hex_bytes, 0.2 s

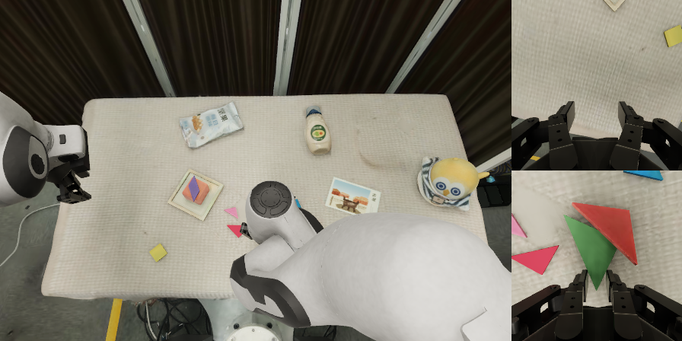R 19 811 166, 0 100 0, 97 0 -24, 21. L -415 682 271, 0 100 0, 28 0 -96, 51. Camera 850, -1 91 41, 100 1 0

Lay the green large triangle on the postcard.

8798B96DF7FB8056FCFFC80080080080080080065B
